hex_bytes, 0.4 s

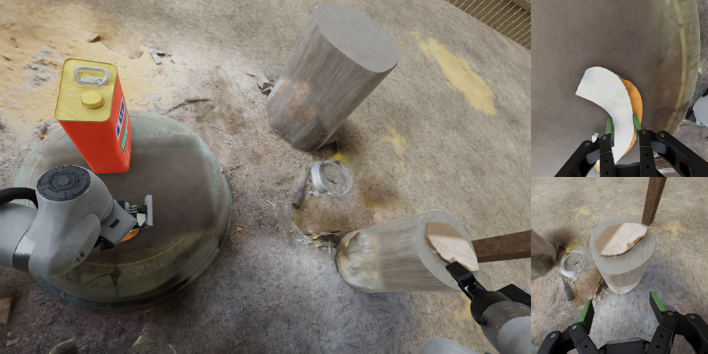R 640 438 21, 57 71 41, 59 -1 -81, 88. L -193 781 163, 0 100 0, 30 0 -95, 33. Camera 1028, 29 85 44, 95 -32 0

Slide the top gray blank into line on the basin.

80080080080080080000073B8367FE8027F9A10BC3
